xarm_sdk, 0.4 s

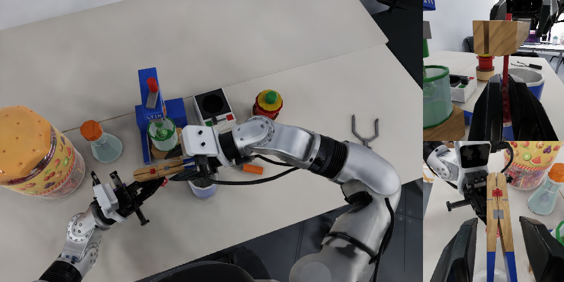R 270 -9 177, 13 90 -41, 99 -13 3, 36. L 274 24 132, 19 -95 24, -98 -20 0, 4. Camera 90 -20 680, 37 -14 -92, -35 -94 0
right.set_servo_cartesian([269.9, -9.5, 177.2, 176.0, -66.0, 86.3])
right.set_gripper_position(378)
left.set_servo_cartesian([274.3, 24.4, 131.6, -0.1, -76.0, 101.5])
left.set_gripper_position(47)

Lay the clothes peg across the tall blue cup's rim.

right.set_servo_cartesian([270.9, 3.4, 174.4, 177.2, -65.6, 85.1])
right.set_gripper_position(380)
left.set_servo_cartesian([274.5, 24.4, 131.6, 0.0, -76.0, 101.5])
left.set_gripper_position(0)
